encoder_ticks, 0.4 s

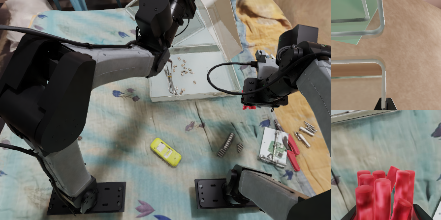R joints -16 68 56 -60 -3 -10, 239 -270 168, 30 -3 -95, -10 -99 0, 40. L joints -34 107 70 58 -9 -108, 476 -77 386, 85 -38 35, -14 47 87, 2. Camera -31 1 615, 48 -4 -88, -3 -100 2
1865,2824,2679,1367,2013,1936,40,1662,3267,2846,2707,1946,815,2

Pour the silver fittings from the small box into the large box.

1865,2824,2679,1367,2013,1936,33,1663,3268,2855,2684,1947,815,0
